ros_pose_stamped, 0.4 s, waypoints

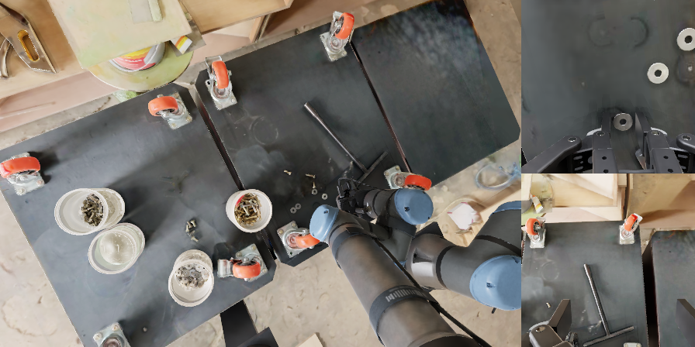R 370 -339 561, 50 2 -86, -1 -100 -3, 88. L 234 -176 15, 0 0 -100, 98 -18 0, 25. Camera 456 212 829, -3 -23 -97, -43 -87 22
right_pose: {position: {x: 0.3702, y: -0.3394, z: 0.5610}, orientation: {x: -0.966, y: 0.008, z: -0.260, w: 0.012}}
right_gripper: {position: 0.0876}
left_pose: {position: {x: 0.2342, y: -0.1756, z: 0.0149}, orientation: {x: -0.768, y: -0.640, z: 0.000, w: 0.003}}
left_gripper: {position: 0.0251}

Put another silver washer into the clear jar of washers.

left_pose: {position: {x: 0.2342, y: -0.1756, z: 0.0138}, orientation: {x: -0.768, y: -0.640, z: 0.000, w: 0.003}}
left_gripper: {position: 0.0151}
